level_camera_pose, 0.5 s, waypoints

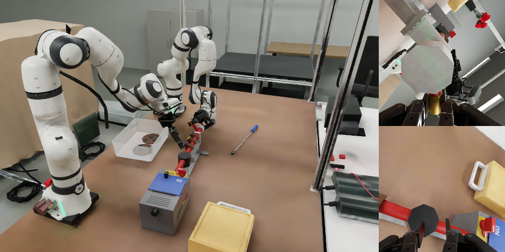R -40 691 1098, 47 81 -35, 3 -42 -91, 38. L 13 716 1380, -40 -13 -91, 73 -64 -23, 21. Camera 890, 0 47 88, 100 0 0
R490673524547581465503458409038 L503679595460487409573436477021

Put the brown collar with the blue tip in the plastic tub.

R486676552566572479471499404038 L503679595460487409573436477000
